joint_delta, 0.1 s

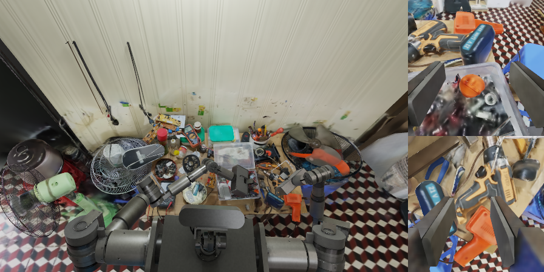R joints 129 -58 -89 -119 44 135 -20, 376 -418 206, 29 1 -96, 62 -76 18, 26. L joints 32 109 145 47 -83 -59 -128, 356 -273 164, -14 -83 -54, -99 11 9, 50. Camera -84 26 1330, 55 0 -83, 4 -100 3

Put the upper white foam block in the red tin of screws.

R500500500500500500500499 L482502506510509467521501
